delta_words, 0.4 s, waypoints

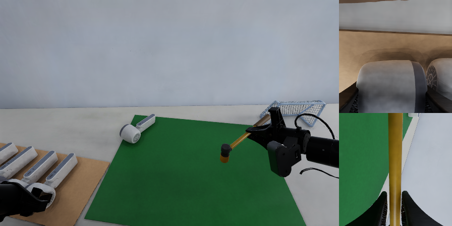R 248 338 368, -55 44 71, -32 -90 31, 13. L -329 427 221, 10 85 52, -98 0 20, 51. Camera 470, 1 59 81, 100 -2 0

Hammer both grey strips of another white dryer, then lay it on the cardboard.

R down 1 tipaway 1 close 13 L right 1 down 1 near 1 cw 2 close 5
